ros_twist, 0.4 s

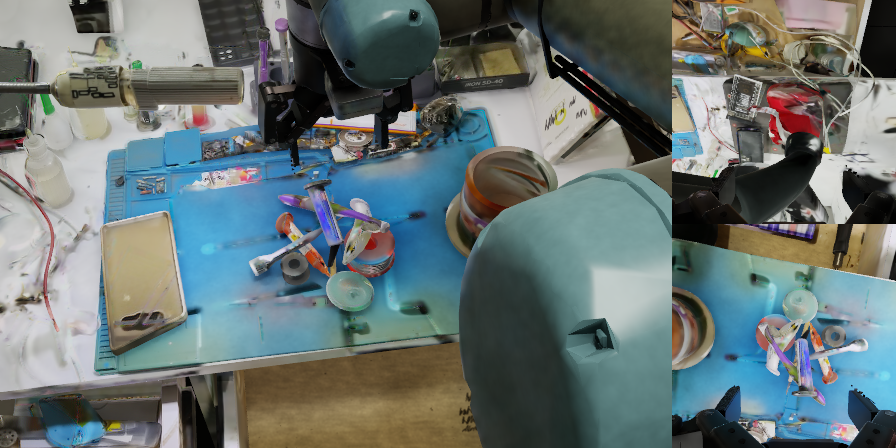R 603 -56 144, 0 1 -100, -16 99 1, 87. L 371 522 416, 48 -1 -88, 1 100 -1, 87. Camera -7 -3 845, 59 -5 -80, -13 -99 -4

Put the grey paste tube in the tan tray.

right_twist: {linear: {x: -0.004, y: 0.017, z: -0.014}, angular: {x: -0.02, y: 0.00, z: 0.00}}
right_gripper: {position: 0.088}
left_twist: {linear: {x: 0.000, y: 0.000, z: 0.000}, angular: {x: 0.00, y: 0.00, z: 0.00}}
left_gripper: {position: 0.087}
